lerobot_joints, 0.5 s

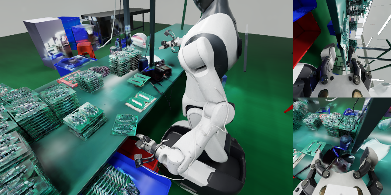R joints -87 -76 120 -127 -49 -26 61, 455 -337 278, 92 27 -29, 27 -96 -1, 120. L joints 119 -88 -138 -74 -25 -35 -68, 171 469 17, 97 -16 -16, 15 -9 99, 37. Camera -118 861 703, 40 -67 -62, -86 -51 0
{"right_j1.pos": -87.0, "right_j2.pos": -76.5, "right_j3.pos": 120.1, "right_j4.pos": -127.4, "right_j5.pos": -49.3, "right_j6.pos": -25.9, "right_j7.pos": 60.8, "right_grip.pos": 100, "left_j1.pos": 118.5, "left_j2.pos": -87.6, "left_j3.pos": -138.5, "left_j4.pos": -73.8, "left_j5.pos": -24.9, "left_j6.pos": -35.4, "left_j7.pos": -68.5, "left_grip.pos": 31}

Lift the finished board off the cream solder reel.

{"right_j1.pos": -87.0, "right_j2.pos": -76.5, "right_j3.pos": 120.1, "right_j4.pos": -127.4, "right_j5.pos": -49.3, "right_j6.pos": -25.9, "right_j7.pos": 60.8, "right_grip.pos": 100, "left_j1.pos": 118.3, "left_j2.pos": -87.9, "left_j3.pos": -136.2, "left_j4.pos": -73.0, "left_j5.pos": -26.8, "left_j6.pos": -34.0, "left_j7.pos": -67.9, "left_grip.pos": 30}
